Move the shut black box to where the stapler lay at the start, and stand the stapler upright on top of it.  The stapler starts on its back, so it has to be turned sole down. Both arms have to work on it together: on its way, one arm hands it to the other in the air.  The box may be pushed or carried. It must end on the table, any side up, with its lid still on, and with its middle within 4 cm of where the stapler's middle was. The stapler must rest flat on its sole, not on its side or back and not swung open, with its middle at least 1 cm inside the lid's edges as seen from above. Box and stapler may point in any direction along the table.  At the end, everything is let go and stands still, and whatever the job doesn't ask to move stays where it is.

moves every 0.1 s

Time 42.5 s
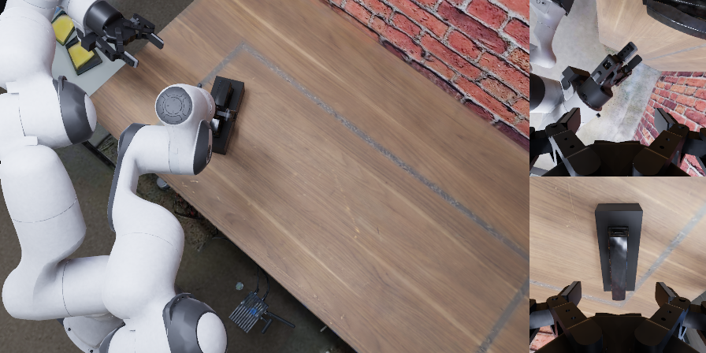C573 R469786381510591540404498527085e463702242 L437757401579514440551540576085e399702336

R501500503
R501500503
R501501502
R501501502
R500501502
R500500502
R500500502
R500500502
R500500502
R500500502
R499500502
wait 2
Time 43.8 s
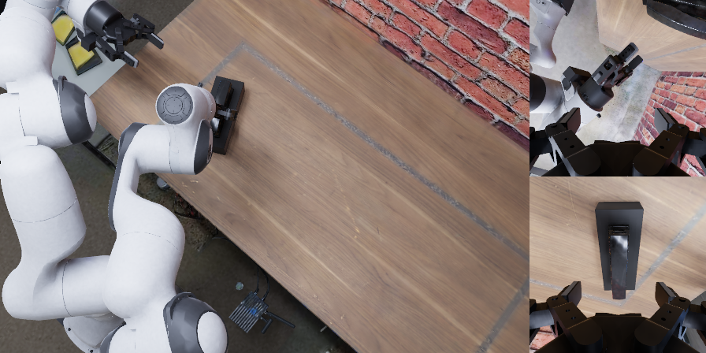C573 R469786381510591540404499527085e463702242 L437757401579514440551540576085e399702336

hold
hold
hold
hold
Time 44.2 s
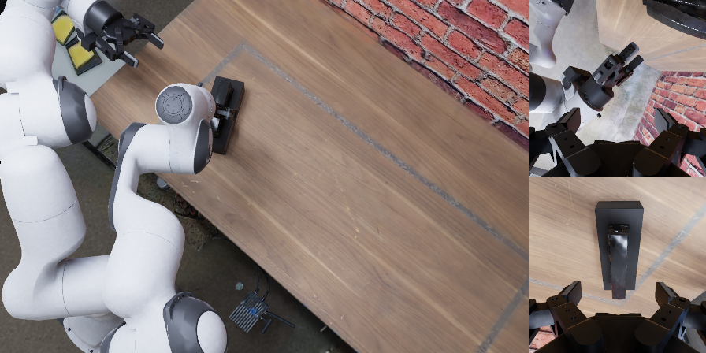C573 R469786382510591540404499527085e463703242 L437757401579514440551540576085e399702336

hold
hold
hold
